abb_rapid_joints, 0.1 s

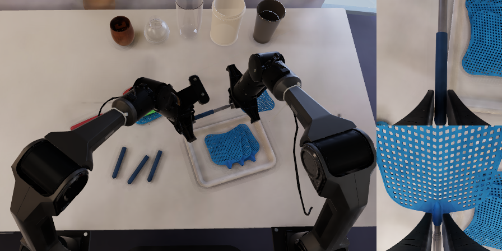R joints 20 114 -83 11 58 80, 383 -147 81, 8 16 -98, -92 -36 -14, 9. L joints -37 113 -82 -19 45 42, 334 -17 84, 13 -36 -92, -93 -37 2, 14. Camera 2 -7 858, 38 -1 -93, -1 -100 0
T_ROB_R: MoveAbsJ [19.7,113.7,-83.0,10.5,57.7,80.1], vmax, fine, tool0;
T_ROB_R: g_MoveTo 8.8;
T_ROB_L: MoveAbsJ [-37.3,113.0,-81.7,-19.1,44.5,42.5], vmax, fine, tool0;
T_ROB_L: g_MoveTo 13.5;

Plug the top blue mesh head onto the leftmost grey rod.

T_ROB_R: MoveAbsJ [20.3,114.0,-83.6,9.6,57.7,80.8], vmax, fine, tool0;
T_ROB_R: g_MoveTo 0.0;
T_ROB_L: MoveAbsJ [-37.2,113.0,-81.8,-18.7,45.1,42.2], vmax, fine, tool0;
T_ROB_L: g_MoveTo 0.0;
